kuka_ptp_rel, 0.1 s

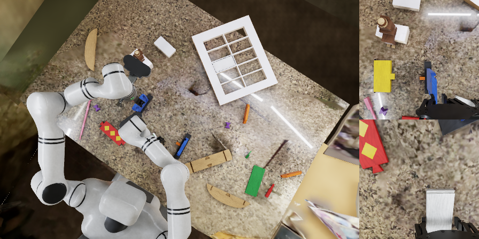R joints 112 113 -145 -41 -79 -93 189, 247 33 24, -11 -23 -97, 90 -43 0, 61. L joints -85 -64 124 65 82 107 140, 373 182 182, 0 0 -100, -8 -100 0, 20. Camera 292 -54 1163, 10 5 -99, 48 -88 1

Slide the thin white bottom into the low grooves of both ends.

R: PTP_REL {A1 -0.38, A2 0.16, A3 -0.22, A4 -0.37, A5 -0.17, A6 0.38, A7 0.19}
R: GRIP(62.0)
L: GRIP(20.4)
